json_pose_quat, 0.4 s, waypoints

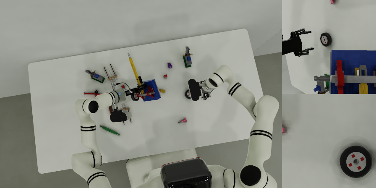R 373 -278 44, -1 -1 -100, 100 -7 -1, 59. L 442 38 188, 19 -70 -69, 18 72 -67, 22. Camera 222 81 1385, 16 -3 -99, -25 -97 -1
{"right": {"position": [0.373, -0.278, 0.044], "rotation": [0.001, -0.730, -0.683, 0.005], "gripper": 0.059}, "left": {"position": [0.442, 0.038, 0.188], "rotation": [0.121, 0.047, 0.919, -0.373], "gripper": 0.022}}

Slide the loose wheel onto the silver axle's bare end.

{"right": {"position": [0.379, -0.219, 0.032], "gripper": 0.060}, "left": {"position": [0.442, 0.037, 0.189], "rotation": [0.120, 0.045, 0.918, -0.375], "gripper": 0.000}}
